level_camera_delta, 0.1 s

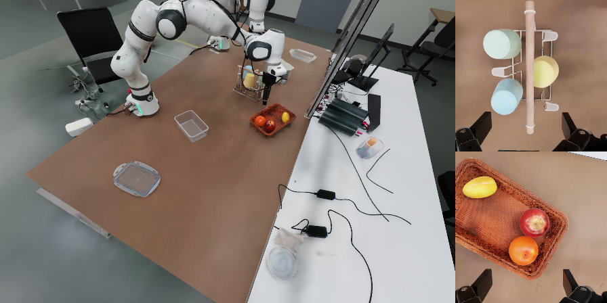R 273 671 865, 7 98 -18, -31 -14 -94, 88. L 195 600 1240, 0 100 0, -58 0 -82, 87. Camera 868, 6 81 59, 100 -7 0

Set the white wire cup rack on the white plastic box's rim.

R500500500500500500501 L510517492500500500459
